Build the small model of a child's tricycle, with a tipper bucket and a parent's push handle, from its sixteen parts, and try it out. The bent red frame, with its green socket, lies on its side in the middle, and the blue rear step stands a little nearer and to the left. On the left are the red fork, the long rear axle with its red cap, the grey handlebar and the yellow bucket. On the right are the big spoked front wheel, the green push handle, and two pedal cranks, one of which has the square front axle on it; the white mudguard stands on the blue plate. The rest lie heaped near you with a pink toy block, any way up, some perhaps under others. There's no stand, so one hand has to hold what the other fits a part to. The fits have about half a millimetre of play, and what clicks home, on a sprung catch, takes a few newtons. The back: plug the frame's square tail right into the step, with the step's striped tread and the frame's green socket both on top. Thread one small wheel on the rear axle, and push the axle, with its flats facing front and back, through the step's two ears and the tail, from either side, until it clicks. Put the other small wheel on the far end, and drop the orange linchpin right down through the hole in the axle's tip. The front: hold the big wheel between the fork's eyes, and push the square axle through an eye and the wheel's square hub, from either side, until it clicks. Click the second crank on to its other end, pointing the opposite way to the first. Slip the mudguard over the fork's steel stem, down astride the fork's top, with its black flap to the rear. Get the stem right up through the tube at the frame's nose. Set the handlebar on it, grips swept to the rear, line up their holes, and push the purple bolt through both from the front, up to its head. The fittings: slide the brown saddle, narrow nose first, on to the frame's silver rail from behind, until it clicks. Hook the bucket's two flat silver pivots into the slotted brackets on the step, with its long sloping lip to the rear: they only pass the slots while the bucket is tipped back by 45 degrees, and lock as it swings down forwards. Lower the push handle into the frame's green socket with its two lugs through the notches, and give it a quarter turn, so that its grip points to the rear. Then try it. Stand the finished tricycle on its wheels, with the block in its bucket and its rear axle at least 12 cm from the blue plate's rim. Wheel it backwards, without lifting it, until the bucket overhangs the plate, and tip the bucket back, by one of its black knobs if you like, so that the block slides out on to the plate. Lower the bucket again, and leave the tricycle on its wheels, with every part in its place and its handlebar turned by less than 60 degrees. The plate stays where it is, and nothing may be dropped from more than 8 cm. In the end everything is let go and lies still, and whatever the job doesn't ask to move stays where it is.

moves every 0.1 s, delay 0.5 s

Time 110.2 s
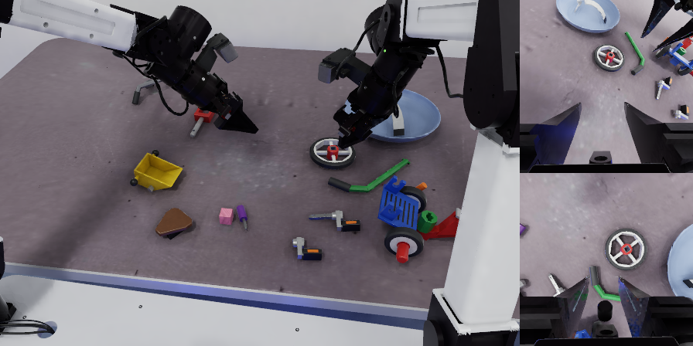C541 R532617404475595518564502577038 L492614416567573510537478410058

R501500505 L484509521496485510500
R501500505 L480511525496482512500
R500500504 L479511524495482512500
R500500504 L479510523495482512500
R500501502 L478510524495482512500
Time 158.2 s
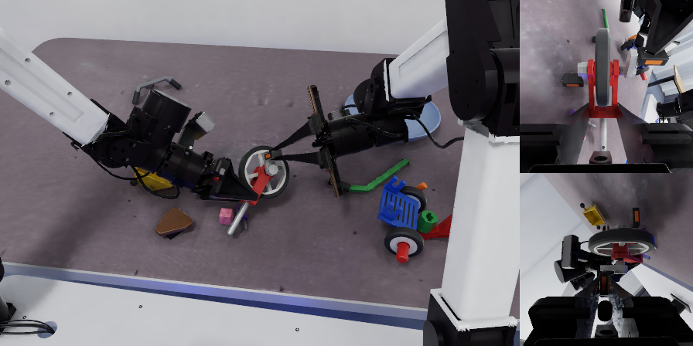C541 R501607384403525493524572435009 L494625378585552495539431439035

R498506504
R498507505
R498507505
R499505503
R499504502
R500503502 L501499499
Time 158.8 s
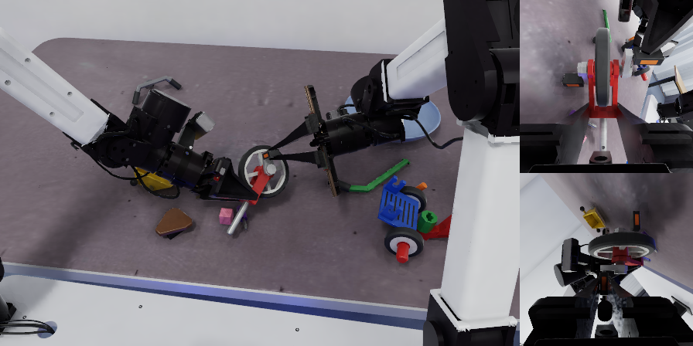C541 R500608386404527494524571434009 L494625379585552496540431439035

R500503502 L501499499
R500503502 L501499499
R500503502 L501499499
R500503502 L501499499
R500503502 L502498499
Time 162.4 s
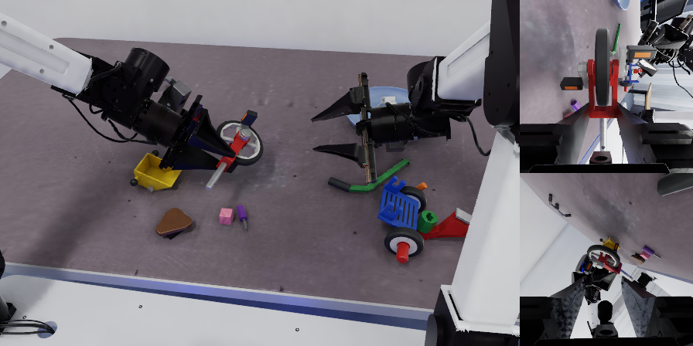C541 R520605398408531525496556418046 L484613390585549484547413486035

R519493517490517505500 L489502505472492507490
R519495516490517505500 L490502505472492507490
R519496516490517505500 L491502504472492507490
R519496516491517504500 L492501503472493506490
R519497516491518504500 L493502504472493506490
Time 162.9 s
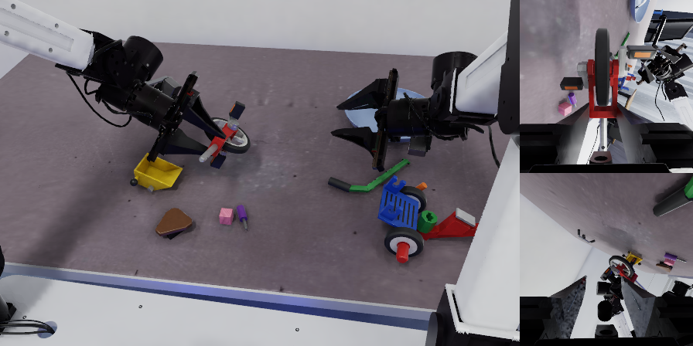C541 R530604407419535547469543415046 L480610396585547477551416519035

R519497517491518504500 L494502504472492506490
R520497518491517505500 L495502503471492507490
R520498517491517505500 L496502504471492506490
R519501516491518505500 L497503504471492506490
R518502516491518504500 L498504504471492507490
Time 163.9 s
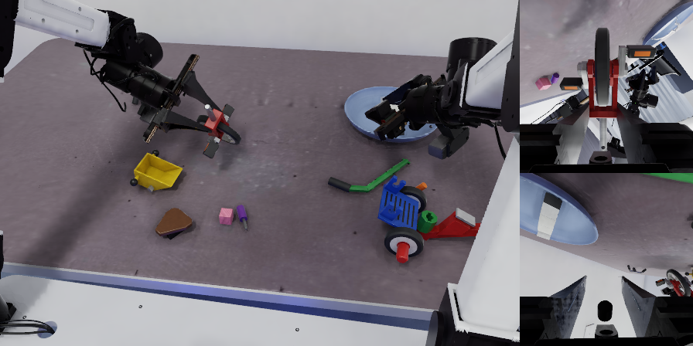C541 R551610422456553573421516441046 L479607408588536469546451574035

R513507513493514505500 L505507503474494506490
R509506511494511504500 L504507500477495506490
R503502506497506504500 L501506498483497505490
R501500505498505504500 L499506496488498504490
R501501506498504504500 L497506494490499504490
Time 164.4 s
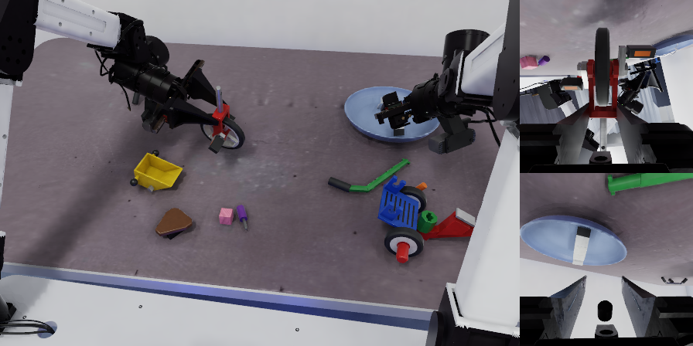C541 R562615430479565573406507467046 L483607414590528467539482590035

R502501506497504504500 L497507493491499504490
R501501505498504504500 L496506493491499504490
R501500504498504504500 L497506493491499504490
R500501505498504504500 L497504495493500503490
R500500505498504504500 L498503497495500502490
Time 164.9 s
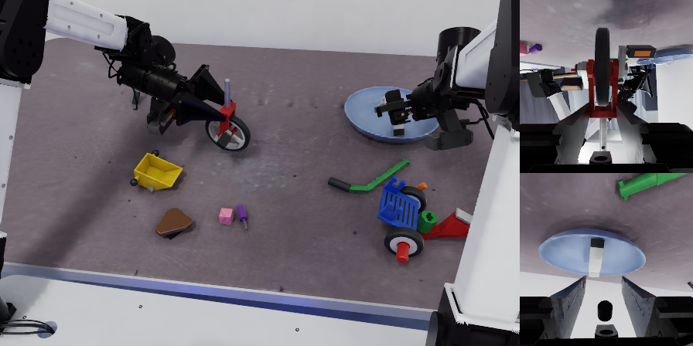C541 R566619433487570571403505478046 L484608415591526467536490593035

R499499504499502504500 L498503498
R497498502500500504500 L499502500
R495497501501499503500
R495496501501499503500
R495496502501499503500
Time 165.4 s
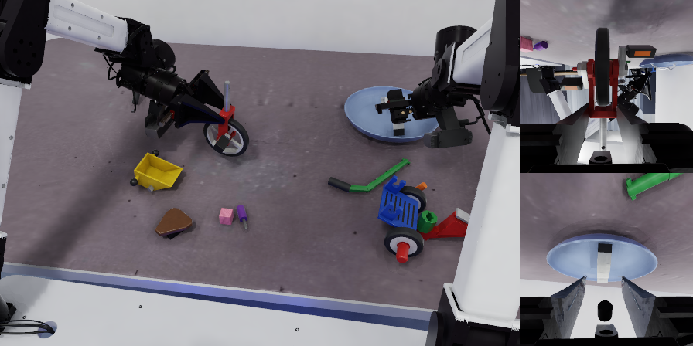C541 R568621435492572569401503485046 L484609413590526466536499593035

R495496501501499504500
R495496501501499503500
R497497501
R498497501
R499498501
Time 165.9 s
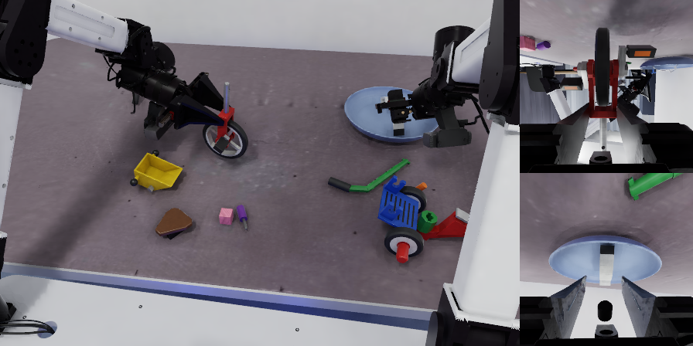C541 R569621435493573568401503486046 L483609413590526466536499593035

hold
hold
hold
R499505505
R498510510
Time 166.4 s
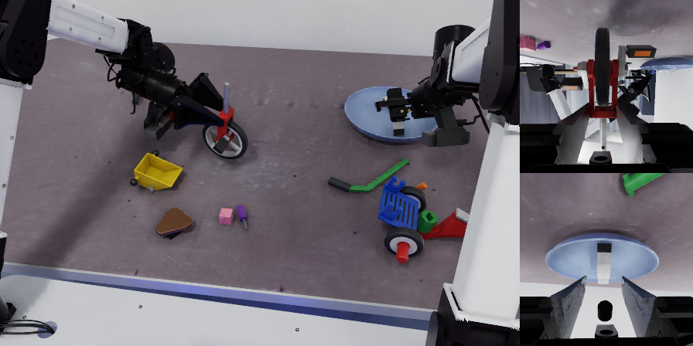C541 R568620436491572569401501486046 L483609413590526466536500593035

R499512511
R499509509
R500506508
R500506507
R500507506
R500507506
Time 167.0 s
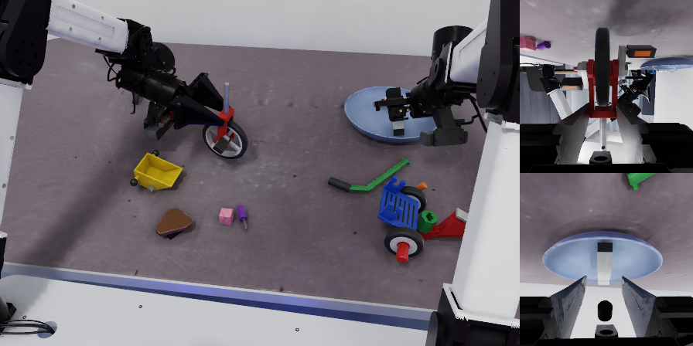C541 R567623438490572568401500486046 L483609413590526466536500593035

R500507506
R501507505
R501504503
R502502502
R502501501
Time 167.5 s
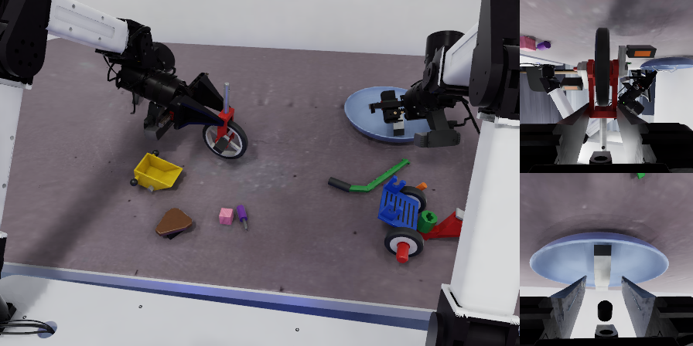C541 R567626441490572569401500485046 L483609413590526466536500593035

R502502501
R501503501
R501502501
R502501500
hold
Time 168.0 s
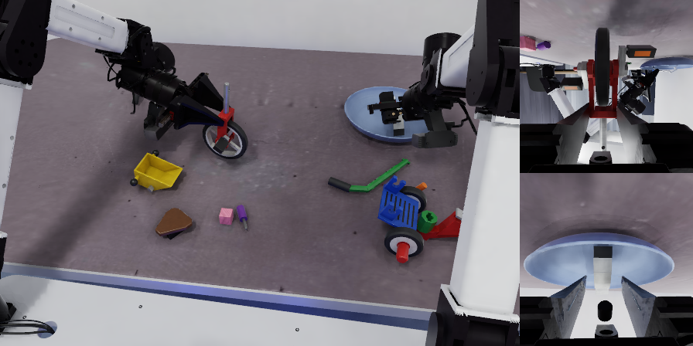C541 R566626442489572569401500485046 L483609413590526466536500593035

hold
R500501500500500500463
R500501500500500500463
R500501500500500500477
R500501500500500500489
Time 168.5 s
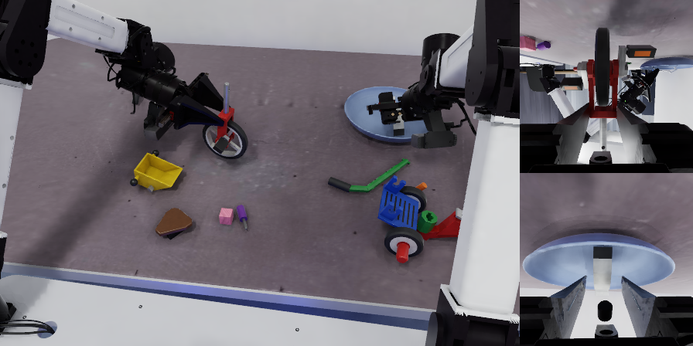C541 R566627442490572569401500485046 L483609413590526466536500593035

R500501500500500500489
R500501500500500500489
hold
hold
hold
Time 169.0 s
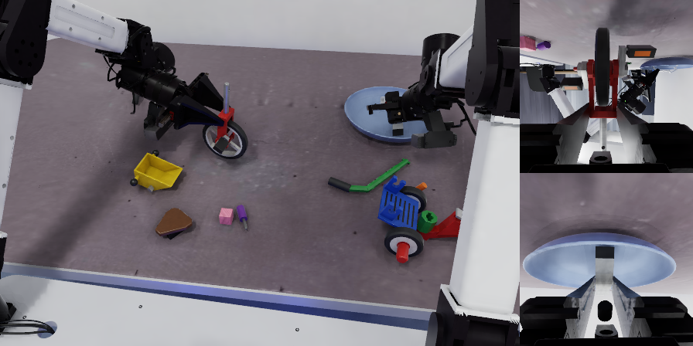C541 R566627443490572569401501485021 L483609413590526466536500593035

hold
R500485499
R500469499
R489460495503496502490
R477460491505491503490
R468473487505487505490
R463481485506484506490
R469485488506486505490
R469483489507486504490
R467481488508486505490
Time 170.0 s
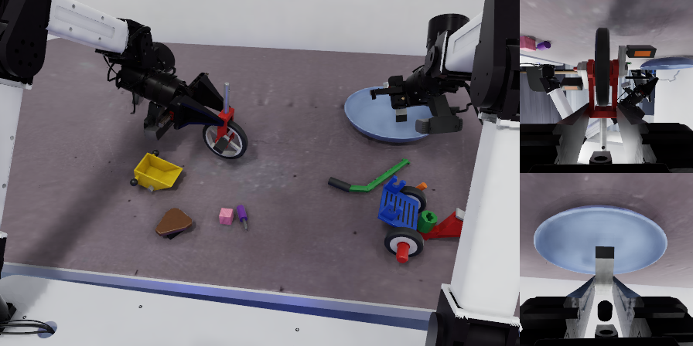C541 R563614441486569571402499481021 L483609413590526466536500593035

R470483489508487504490
R469484488508487505490
R467484487508486505490
R471484489507487504490
R470484488508487505490
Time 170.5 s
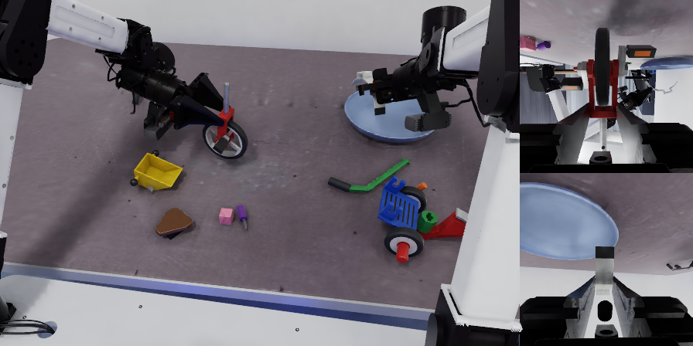C541 R550608435467562571407494463021 L483609413590526466536500593035

R466484486509485505490
R470486488508487505490
R470485487508487505490
R467485485509485505490
R472487488508487505490
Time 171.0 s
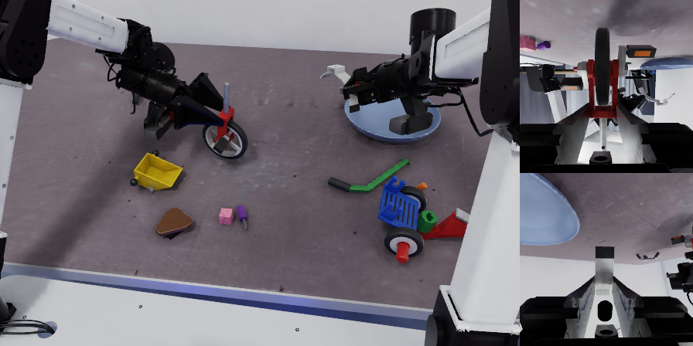C541 R536603429450552569416491446021 L483609413590526466536500593035

R470487487508487505490
R466487485509486505490
R472488487508488505490
R471488486508486505490
R468489485509485506490
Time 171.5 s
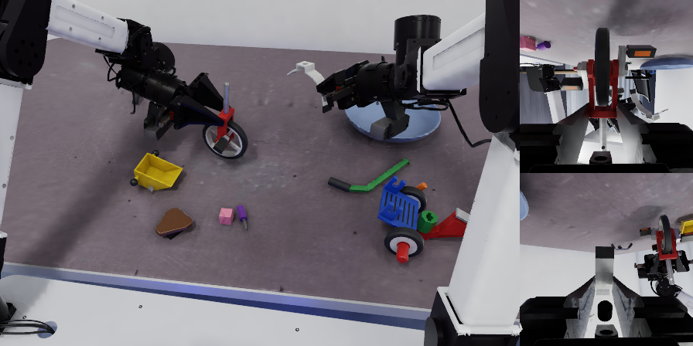C541 R521599424432540562430492429021 L483609413590526466536500593035

R473491486508488505490
R474492487507489504490
R477492489506490504490
R479494489506490504490
R482494489505491504490
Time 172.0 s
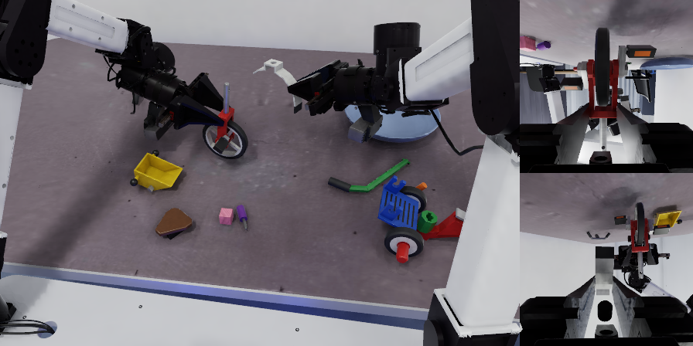C541 R508596418419529551446496416021 L483609413590526466536500593035

R488494492504493503490
R491497495503495502490
R492501496502496502490
R493502496502496502490
R493501495503496502490
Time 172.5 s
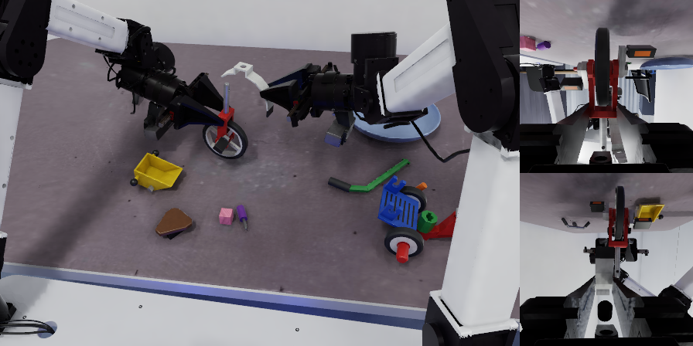C541 R497595413411520540459500409021 L483609413590526466536500593035

R493500495503497502490
R493500496502497502490
R494499497502497501490
R497498497502497501490
R498497498
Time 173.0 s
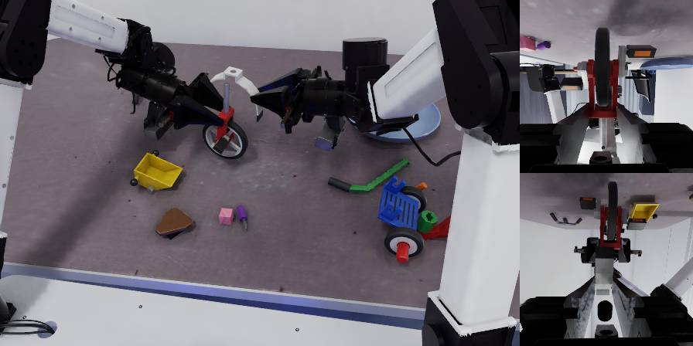C541 R494597412408517536463502407021 L483609413590526466536500593035

R499496498
R499496498
R499495498
R499495498
R499496499
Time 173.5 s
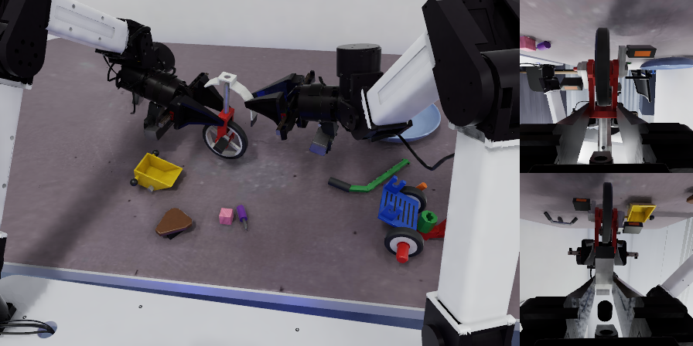C541 R492598411407516534466502406021 L483609413590526466536500593035

R500497499
R500498500
hold
hold
hold
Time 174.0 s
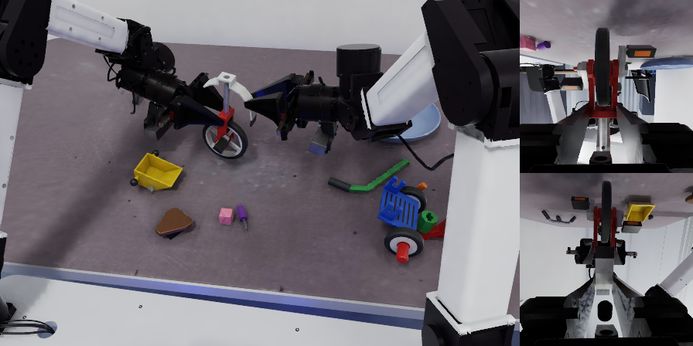C541 R492598411407516533467503406021 L483609413590526466536500593035

R500502500499501500490
R500505500
R500507500498502499490
R500509501498502499490
R500508501498502499490
R500506501
R500504500
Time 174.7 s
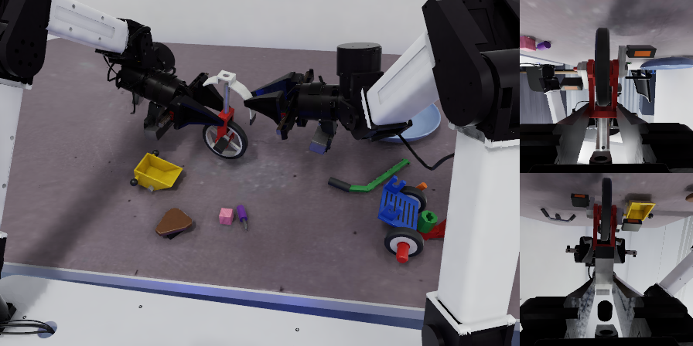C541 R492597410407515533467503406021 L483609413590526466536500593035

R500504500
R500504500
R500503501
R500502500
hold
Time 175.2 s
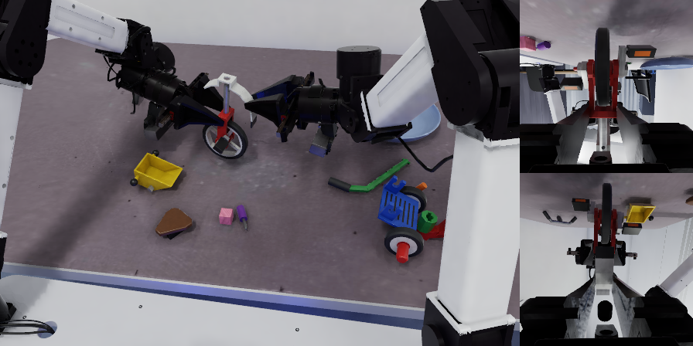C541 R492599411407516534466503406021 L483609413590526466536500593035

hold
hold
hold
R500501500
R500502500499500500490
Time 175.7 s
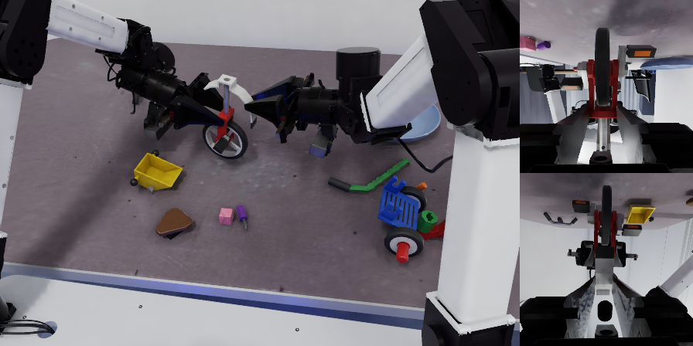C541 R492599411408516535465502406021 L483609413590526466536500593035

R500503500
R499504500
R499503499
R499501499
R500500499
R502500500
R502500501
R501500502
R499500502
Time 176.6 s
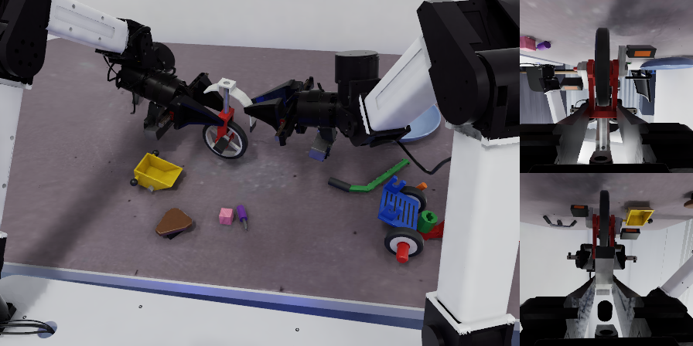C541 R492601410408517535465501406021 L483609413590527466536500593035

R498499502
R498498501
R498498500
R499499500
R500499499
R500501500
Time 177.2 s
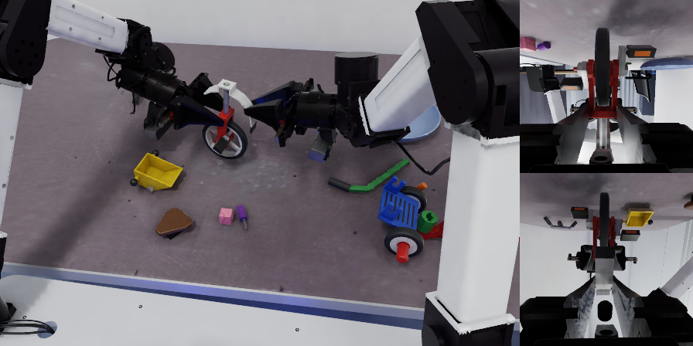C541 R492601411408517535465501406021 L483609413590527466536500593035

R500504501
R500504501
R500502500
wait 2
R500506500
R499512501
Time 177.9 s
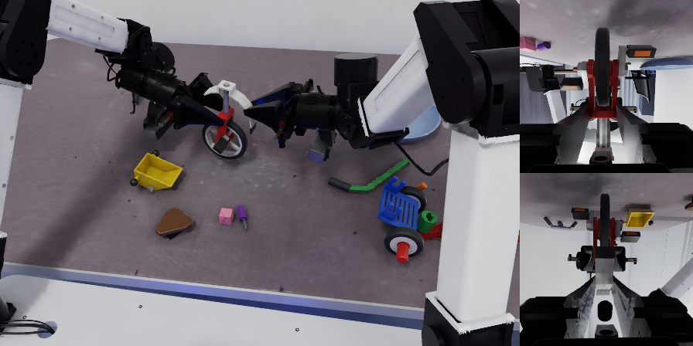C541 R492602411408517535465501406021 L483609413590527466536500593035

R499510501
R499508501
R499508501
R499510501
R499506500
R499505500
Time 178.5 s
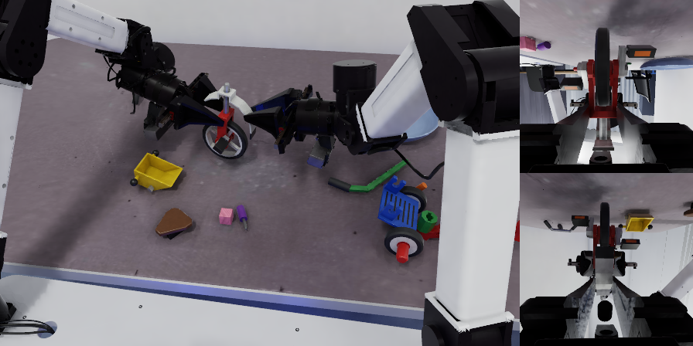C541 R491606411408517535465501406021 L483609413590527466536500593035

R500506501
R499508501
R499508500
R500505500
R500502500
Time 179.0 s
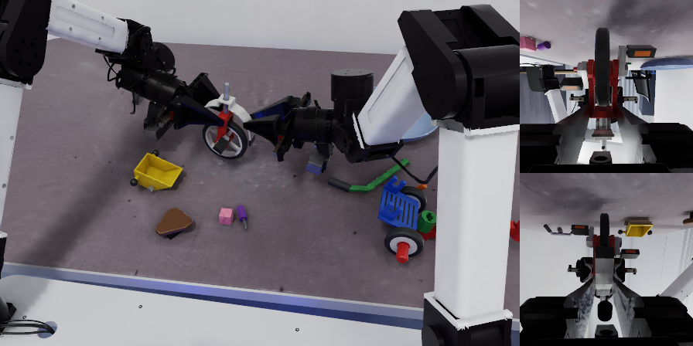C541 R491609411408517535465501406021 L483609413590527466536500593035

hold
hold
hold
R500503501
R499506501
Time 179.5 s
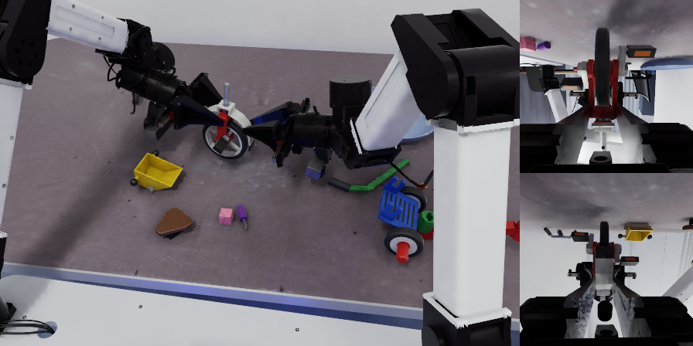C541 R491611411408517535465501406021 L483609413590527466536500593035

R499507500
R499506501
R499506501
R499506500
R500502500
hold
R500502500
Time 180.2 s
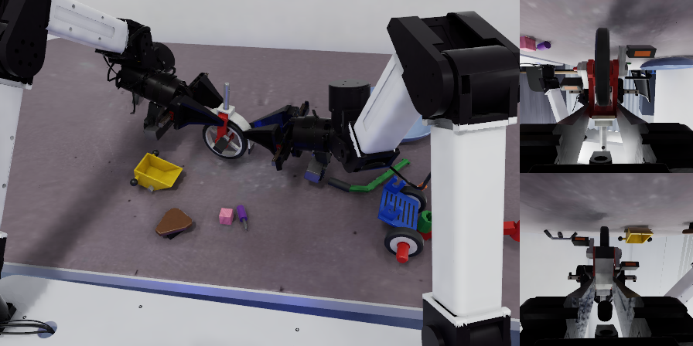C541 R491614411408517535465501406021 L483609413590527466536500593035

R500502500
hold
hold
hold
hold
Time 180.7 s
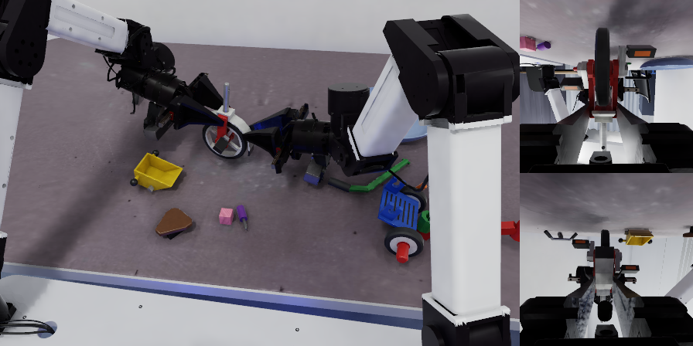C541 R490615411408516535465502406021 L483609413590527466536500593035

R500501500499500500516
R500501500499500500516
R500500500499500500511
R500498500
R500498500
R500497500
R499498500
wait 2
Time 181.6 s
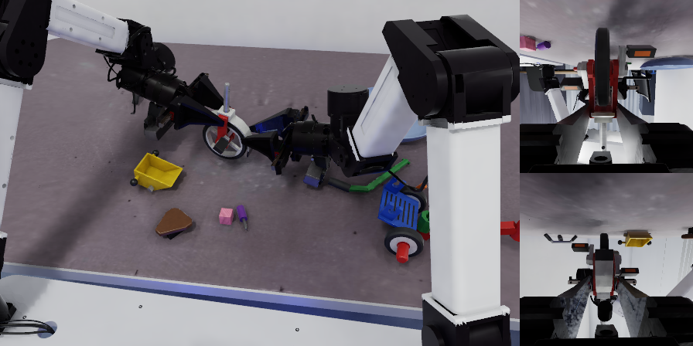C541 R490616411408517534465500406035 L483609413590526466536500593035

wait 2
R506488498500500500513 L494493512501497503490
R511475496500500499513 L488486524502494506490
R510479496500500499507 L488490522501494506490
R515486490497499493500 L486501523500493508490
R521488484494499487500 L485508528500492510490
R519489485495499489500 L488509524501494508490
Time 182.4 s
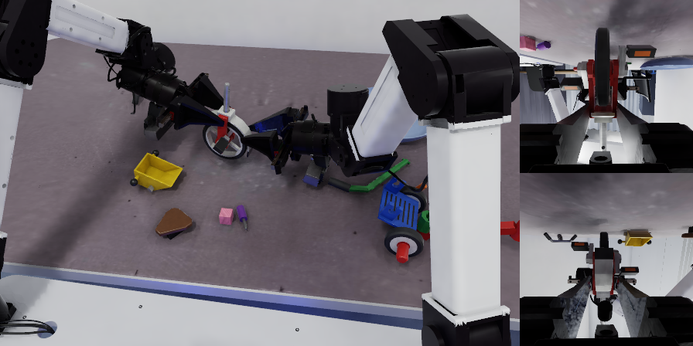C541 R490614411408517535465500406041 L483608414590527466535499594035

R520495484494499486500 L488517522500494507490
R525498481492499482500 L489524522500494507490
R531496479492499479500 L492519516501496506490
R532500477491499479500 L496510508501498504490
R532504475491499479500 L500502503
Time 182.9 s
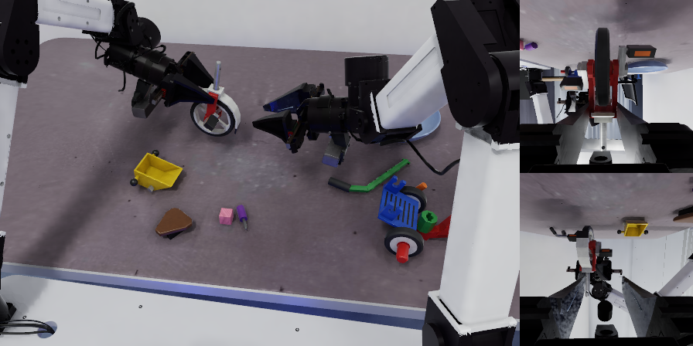C541 R499602407411529534464501407047 L476606428591536478524499597035

R532504475491499478500 L501502501
R533505476491499478500 L500503501
R534506476491499479500 L500504500
R535508475491499479500 L500504500
R534508475492498479500 L500502500
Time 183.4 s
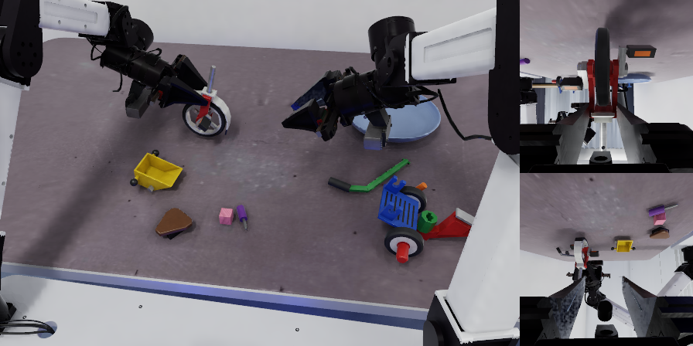C541 R513599398425559529465501406047 L474611433590540482520499598035

R535510475492498478500
R535510476492499478500
R536512476491499478500
R536513476491499479500
R524509483494499486500
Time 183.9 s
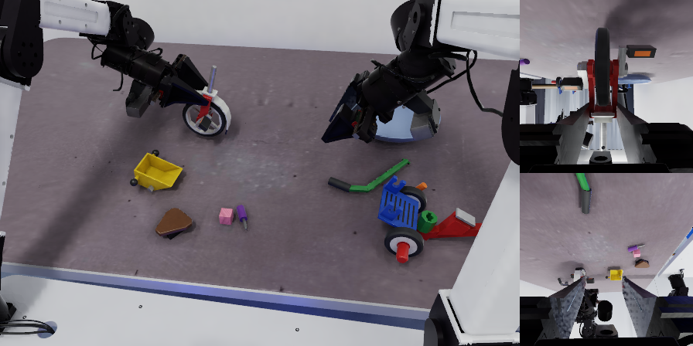C541 R527601389447583520466501406047 L474611433589541482520500598035

R524510483494499486500
R529514480493499484500
R524511483494500486500
R523512484494499487500
R523514484494499487500
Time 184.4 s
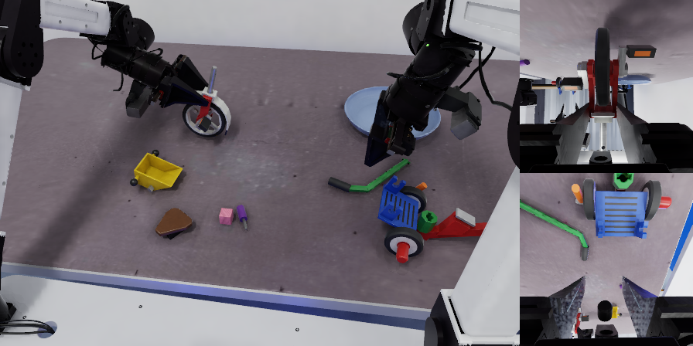C541 R541606381473596510467501406047 L474611433589542482520500598035

R524514483494499487500
R516508489497499491500
R514507491497499492500
R513508492497499493500
R513508491497499493500
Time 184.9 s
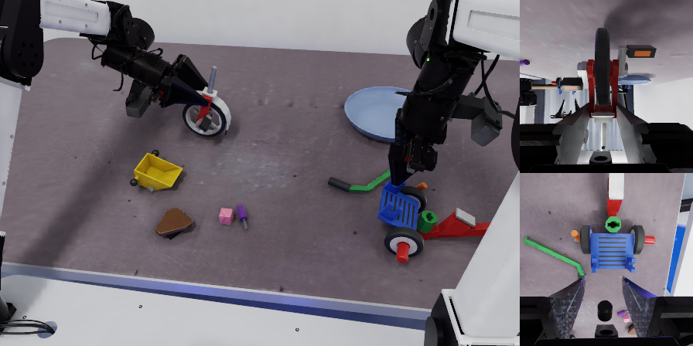C541 R551612374493600502468500405047 L474611433589542482520500598035

R511506492497499494500
R510505492497500494500
R510505493497500495500
R509504493497499495500
R509504493497499495500
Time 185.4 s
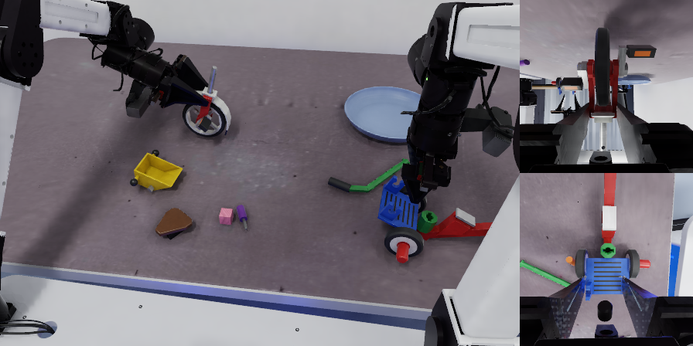C541 R556615371502600500468500405047 L474611433589542482520500598035

R508504493497499496500
R506502494498499497500
R504501496
R503500496
R503500496
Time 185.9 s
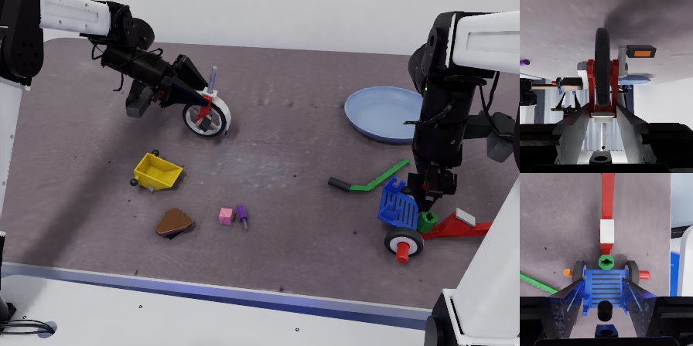C541 R559618370508600498468500405047 L474611433589542482520500598035

R503500495
R503500495
R502500496
R501500497
hold
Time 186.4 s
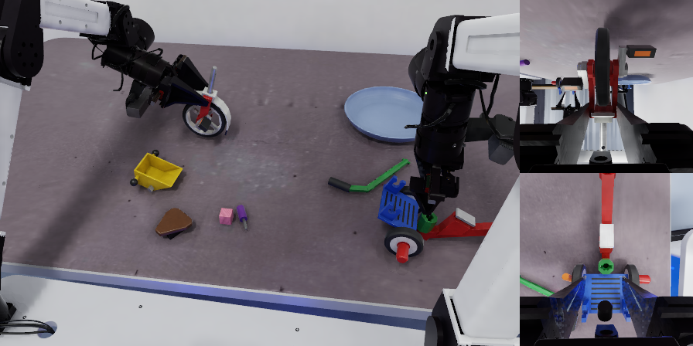C541 R560618369509600498468501405047 L474611433589542482520500598035

hold
hold
hold
R501508500
R502514500
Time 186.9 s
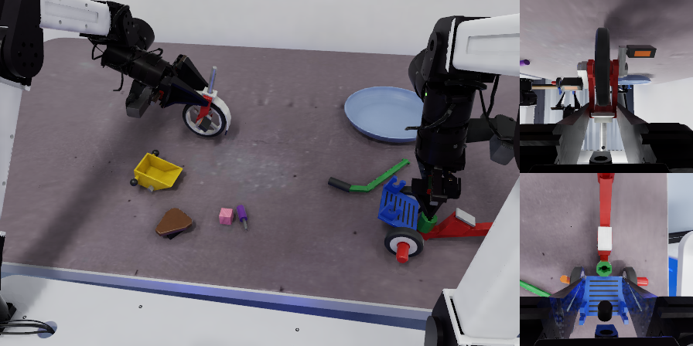C541 R560618368510599496469500405047 L474611433589542482520500598035

R503515502
R502511503
R501509503502499500500
R501508502
R501508503
R501507503
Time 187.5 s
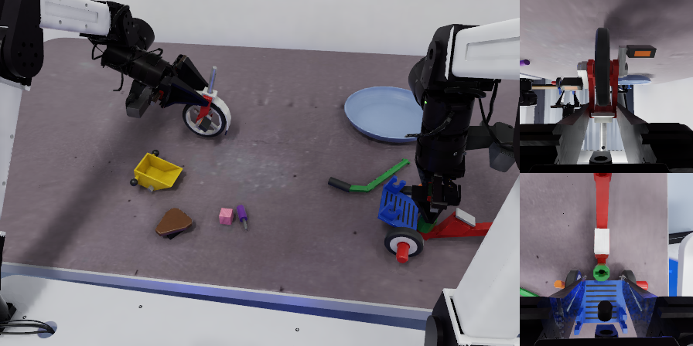C541 R561622367510599495469498405047 L474611433589542482520500598035

R501508502
R501507502
R500504502
R500502502
R500501502
